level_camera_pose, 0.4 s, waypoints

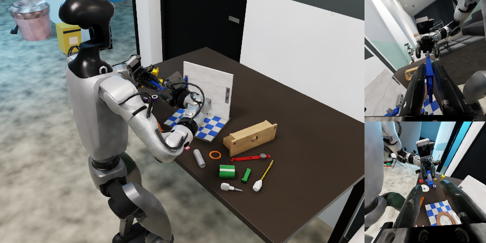R -52 571 937, -59 16 79, 70 -40 60, 38. L -91 577 984, 65 -4 -76, -69 40 -61, 11. Camera 783, 0 60 80, 100 0 0
R487643484441516579570460560038 L477644496565496424431540439011

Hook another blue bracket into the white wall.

R485643486441515579570460560037 L477644496565496424431539439000
